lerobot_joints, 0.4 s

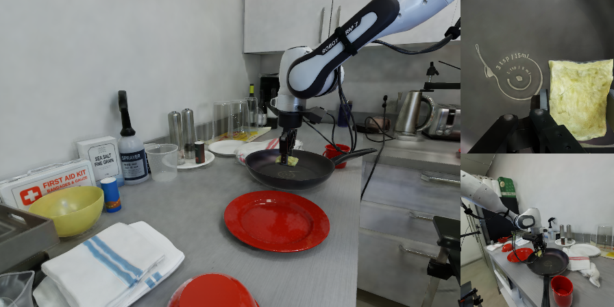R joints -6 27 -8 -105 4 133 -17, 634 -151 87, 2 -1 -100, -3 100 -1, 46. Camera 432 584 363, 47 -82 -32, -87 -49 -1
{"j1.pos": -5.8, "j2.pos": 26.6, "j3.pos": -8.3, "j4.pos": -104.7, "j5.pos": 3.8, "j6.pos": 132.9, "j7.pos": -17.0, "grip.pos": 54}

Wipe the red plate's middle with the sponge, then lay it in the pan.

{"j1.pos": -7.3, "j2.pos": 31.4, "j3.pos": -8.5, "j4.pos": -102.2, "j5.pos": 4.4, "j6.pos": 133.9, "j7.pos": -18.8, "grip.pos": 8}
